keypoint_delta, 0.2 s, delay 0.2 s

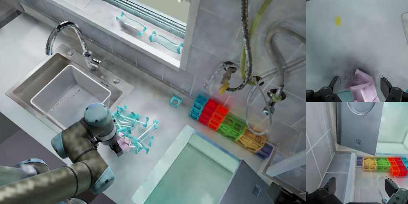R 316 527 40, 30 87 38, -82 3 57, 88. L -170 929 290, 0 100 0, -61 0 79, 75. Camera 1156, 0 88 47, 100 0 0

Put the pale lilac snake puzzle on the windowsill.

L500505499502500497497500504
